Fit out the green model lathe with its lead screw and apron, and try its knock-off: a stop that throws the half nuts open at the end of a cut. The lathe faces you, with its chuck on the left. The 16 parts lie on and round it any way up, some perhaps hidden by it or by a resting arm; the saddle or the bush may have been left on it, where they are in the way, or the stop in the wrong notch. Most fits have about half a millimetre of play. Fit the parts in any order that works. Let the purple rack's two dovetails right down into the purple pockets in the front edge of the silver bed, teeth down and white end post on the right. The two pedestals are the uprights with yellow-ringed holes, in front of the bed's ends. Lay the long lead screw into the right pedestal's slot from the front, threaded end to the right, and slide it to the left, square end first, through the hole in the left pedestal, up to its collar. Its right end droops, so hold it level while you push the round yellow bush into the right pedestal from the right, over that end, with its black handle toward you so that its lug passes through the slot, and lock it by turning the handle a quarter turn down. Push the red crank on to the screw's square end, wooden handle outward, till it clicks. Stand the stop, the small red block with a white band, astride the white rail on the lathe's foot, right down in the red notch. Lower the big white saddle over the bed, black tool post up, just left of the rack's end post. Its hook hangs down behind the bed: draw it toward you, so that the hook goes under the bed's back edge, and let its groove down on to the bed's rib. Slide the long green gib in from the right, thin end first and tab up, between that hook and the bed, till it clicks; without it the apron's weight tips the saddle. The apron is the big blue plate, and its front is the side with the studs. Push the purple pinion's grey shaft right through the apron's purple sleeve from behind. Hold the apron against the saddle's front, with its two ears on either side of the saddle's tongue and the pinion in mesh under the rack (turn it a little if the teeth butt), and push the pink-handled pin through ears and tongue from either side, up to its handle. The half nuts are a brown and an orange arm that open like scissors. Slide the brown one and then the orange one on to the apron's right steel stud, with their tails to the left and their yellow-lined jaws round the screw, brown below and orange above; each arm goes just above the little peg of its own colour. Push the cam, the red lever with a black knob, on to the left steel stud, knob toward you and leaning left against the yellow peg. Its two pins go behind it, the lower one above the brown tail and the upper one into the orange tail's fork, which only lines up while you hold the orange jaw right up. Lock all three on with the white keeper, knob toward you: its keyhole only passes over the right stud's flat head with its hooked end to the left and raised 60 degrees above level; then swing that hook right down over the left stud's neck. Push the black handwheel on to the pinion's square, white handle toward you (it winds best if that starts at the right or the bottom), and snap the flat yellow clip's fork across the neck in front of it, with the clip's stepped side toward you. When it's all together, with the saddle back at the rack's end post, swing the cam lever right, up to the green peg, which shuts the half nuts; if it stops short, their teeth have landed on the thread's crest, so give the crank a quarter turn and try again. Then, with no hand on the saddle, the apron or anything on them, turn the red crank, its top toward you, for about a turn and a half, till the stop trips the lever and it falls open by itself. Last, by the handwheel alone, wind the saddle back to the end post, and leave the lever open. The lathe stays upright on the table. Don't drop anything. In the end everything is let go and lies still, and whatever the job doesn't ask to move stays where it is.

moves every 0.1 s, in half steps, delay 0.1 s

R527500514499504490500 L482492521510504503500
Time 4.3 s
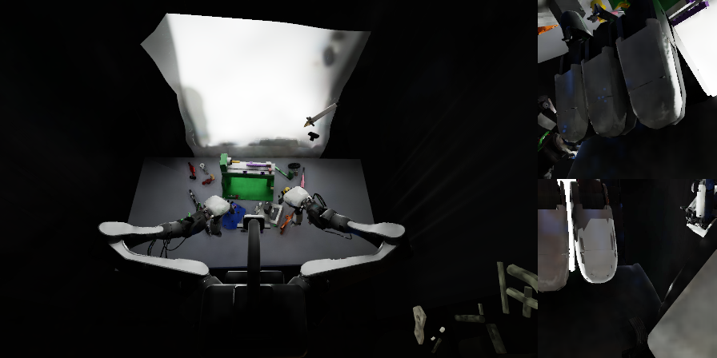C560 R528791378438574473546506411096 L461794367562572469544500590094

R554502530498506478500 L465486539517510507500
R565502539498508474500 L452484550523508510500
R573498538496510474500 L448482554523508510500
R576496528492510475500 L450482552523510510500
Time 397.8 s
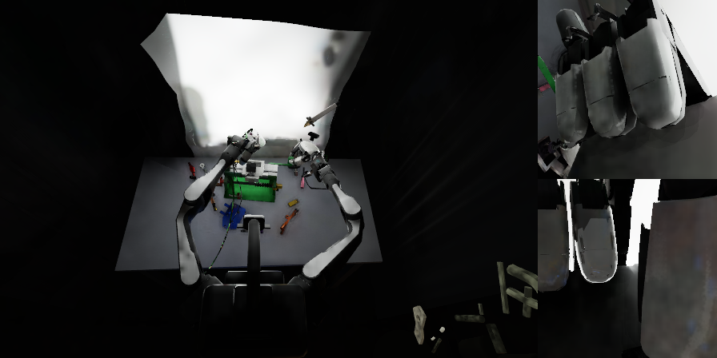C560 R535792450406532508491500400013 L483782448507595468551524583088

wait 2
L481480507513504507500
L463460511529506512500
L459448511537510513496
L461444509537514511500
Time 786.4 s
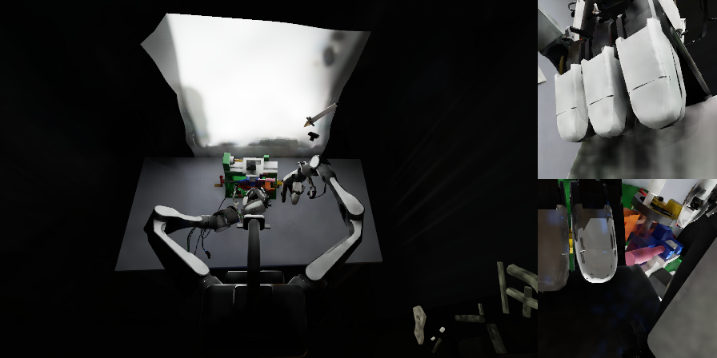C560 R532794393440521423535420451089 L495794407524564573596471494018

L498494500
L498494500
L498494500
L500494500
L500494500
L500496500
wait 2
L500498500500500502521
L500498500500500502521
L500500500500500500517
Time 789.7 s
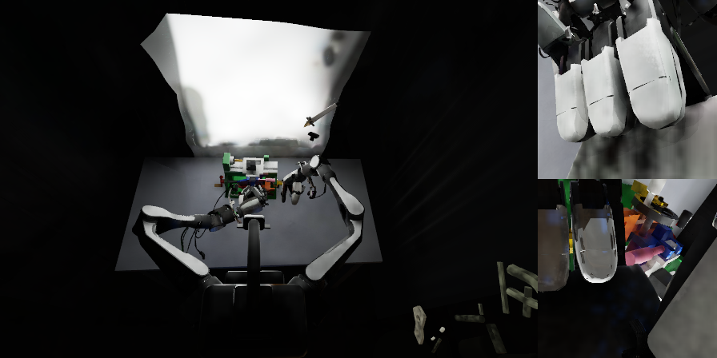C560 R532794393440521423535420451089 L492783403523564574596471494028

L486508495507512509500
L471514490515524519500
L456518495520524524496
L450518502520522524500
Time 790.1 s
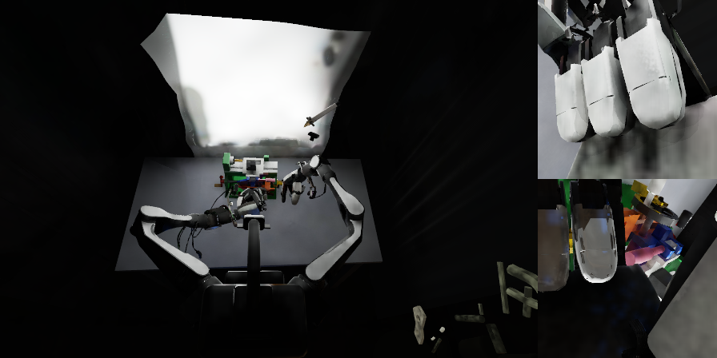C560 R532794393440521423535420451089 L489785400528561575596482479028

L456518503520524524493
L458518503520524524494
L455520507518524523490
L457520507518524523492
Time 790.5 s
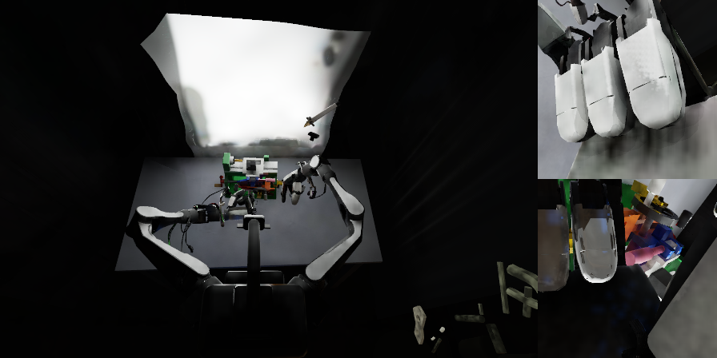C560 R532794393440521423535420451089 L483789398533556576591501460023

L459520511518524522489
L463522511518526522492
L463524513518526522492
L465524515518526522495
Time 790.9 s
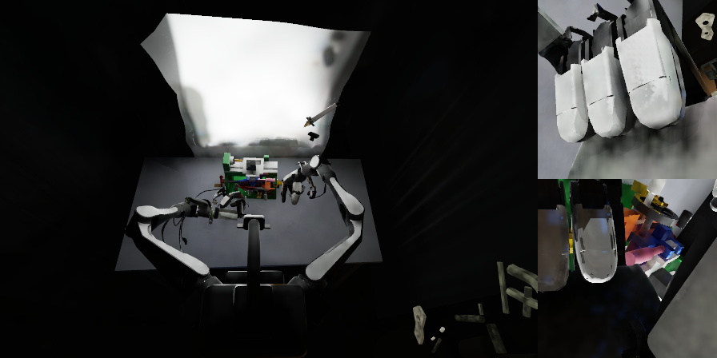C560 R532794393440521423535420451089 L475794399539552576580521444011

L465524517518526522491
L466524519518526522494
L466526521518526522500
L466528521519526520500
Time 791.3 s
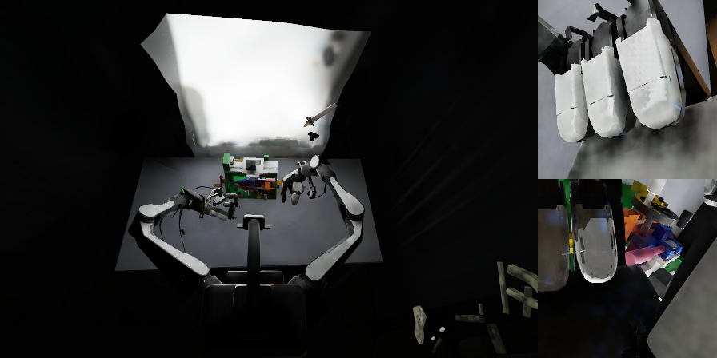C560 R532794393440521423535420451089 L469799401545549574564540434000

L468530524518526522500
L468532526516526521500
L470530530518526522500
L469534532518524522500
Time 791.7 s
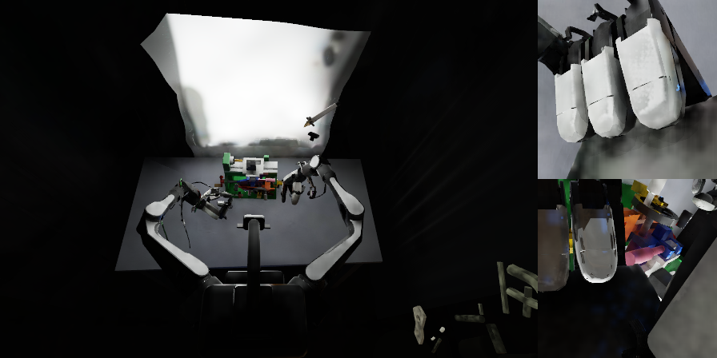C560 R532794393440521423535420451089 L462806404552548571542557430000

L489528533513518517500
L511522533507514511500
L540506531506506504500
L556500528
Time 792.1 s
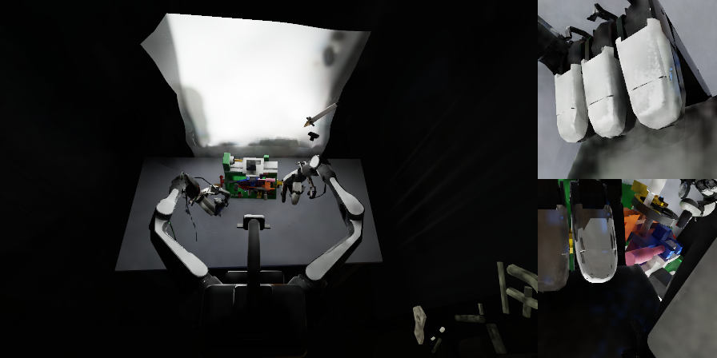C560 R532794393440521423535420451089 L461810410554548569529566431000

L549482514
L538470501
L526464496
L522464498
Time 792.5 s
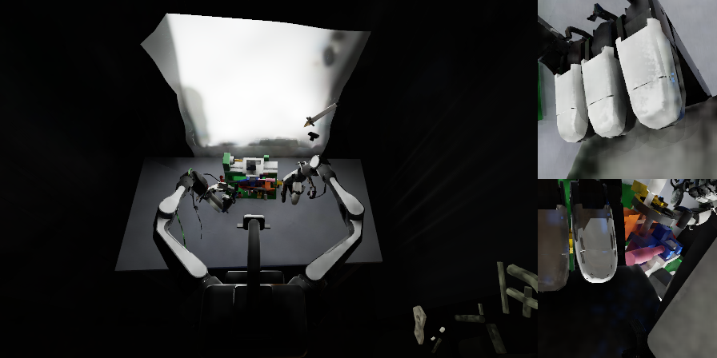C560 R532794393440521423535420451089 L469806412554548569529566431000

L516462505
L511462513
L505462518
L504462520
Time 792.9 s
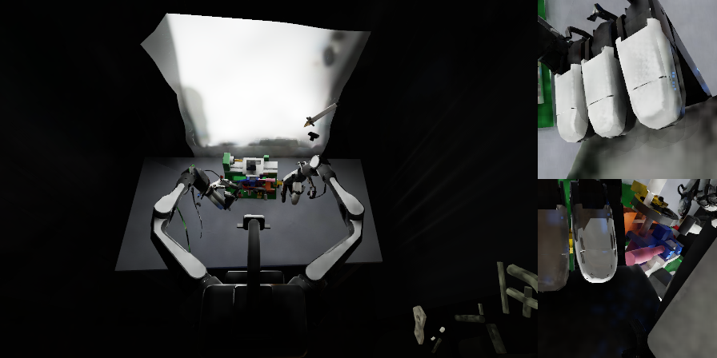C560 R532794393440521423535420451089 L472799413555548569529566431000

L503476514
L502490506
hold
hold
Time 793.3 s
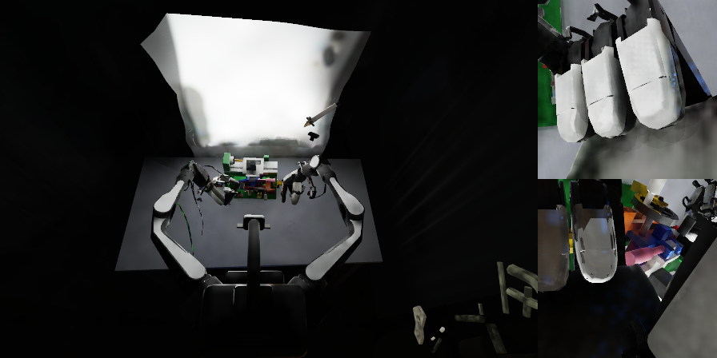C560 R532794393440521423535420451089 L472796415555547569530566431000

hold
hold
L504498500498500500500
L510496499
L510496499
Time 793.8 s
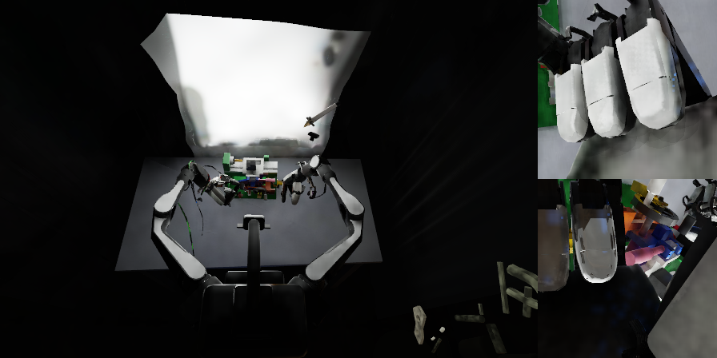C560 R532794393440521423535420451089 L472796415554548569530566431000

L510492501
L512492501
L510494501
L506496498
